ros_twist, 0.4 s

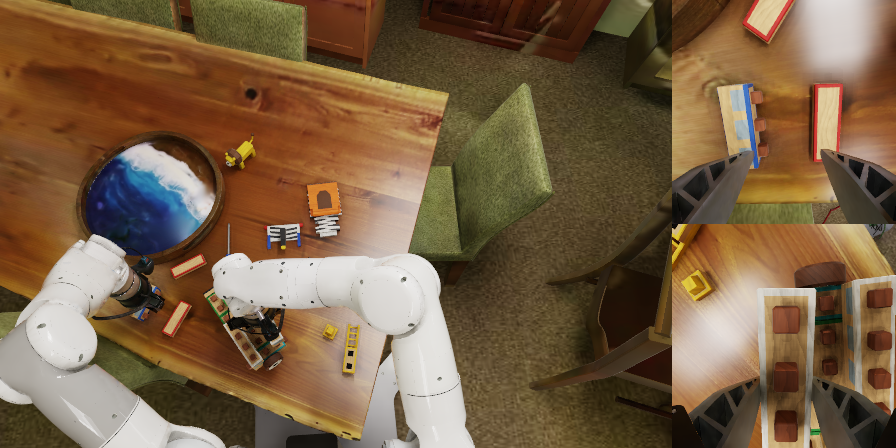R 317 128 150, 0 -1 -100, -48 88 -1, 31. L 383 435 98, 0 -1 -100, -46 -89 0, 51. Camera 55 -39 1285, 41 -1 -91, -4 -100 -1

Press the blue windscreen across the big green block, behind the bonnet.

right_twist: {linear: {x: -0.012, y: 0.010, z: -0.048}, angular: {x: 0.01, y: 0.00, z: 0.22}}
right_gripper: {position: 0.019}
left_twist: {linear: {x: 0.024, y: 0.101, z: -0.054}, angular: {x: 0.01, y: 0.01, z: 0.14}}
left_gripper: {position: 0.050}
